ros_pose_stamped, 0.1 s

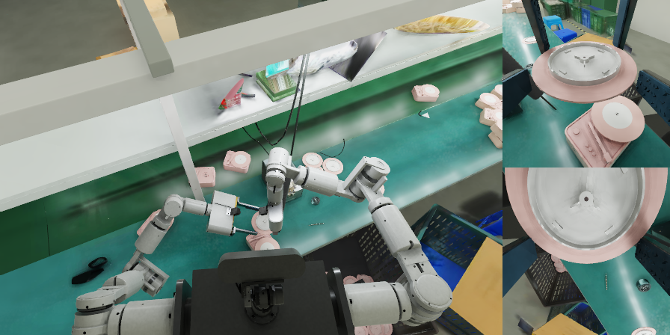R 352 -89 192, 0 -5 -100, 100 -7 0, 86. L 362 -14 186, -15 -93 -34, -99 17 -1, 93. Camera -103 21 1254, 56 -3 -83, -7 -100 -1
right_pose: {position: {x: 0.3519, y: -0.0895, z: 0.1919}, orientation: {x: 0.731, y: 0.682, z: -0.017, w: 0.017}}
right_gripper: {position: 0.0858}
left_pose: {position: {x: 0.3622, y: -0.0140, z: 0.1858}, orientation: {x: 0.526, y: -0.628, z: 0.375, w: 0.434}}
left_gripper: {position: 0.0931}

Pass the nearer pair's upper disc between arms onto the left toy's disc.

right_pose: {position: {x: 0.3520, y: -0.0895, z: 0.1921}, orientation: {x: 0.731, y: 0.682, z: -0.017, w: 0.016}}
right_gripper: {position: 0.0800}
left_pose: {position: {x: 0.3617, y: -0.0160, z: 0.1860}, orientation: {x: 0.526, y: -0.628, z: 0.374, w: 0.434}}
left_gripper: {position: 0.0940}
